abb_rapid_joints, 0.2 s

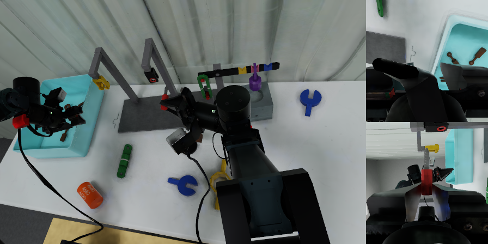R joints 15 121 69 52 -59 -92, 451 37 251, 23 97 -2, -3 -1 -100, 15. L joints 19 118 90 -43 8 1, 443 399 128, 32 -2 -95, -30 95 -12, 50. Camera 165 -189 705, 45 32 -84, 20 -95 -26
T_ROB_R: MoveAbsJ [15.0,120.8,68.7,51.6,-59.1,-92.1], vmax, fine, tool0;
T_ROB_R: g_MoveTo 15.3;
T_ROB_L: MoveAbsJ [18.7,118.4,89.8,-43.3,7.9,0.8], vmax, fine, tool0;
T_ROB_L: g_MoveTo 50.3;

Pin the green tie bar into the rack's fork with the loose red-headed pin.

T_ROB_R: g_MoveTo 0.0;
T_ROB_L: MoveAbsJ [14.4,115.8,86.1,-45.9,5.6,0.5], vmax, fine, tool0;
T_ROB_L: g_MoveTo 51.5;
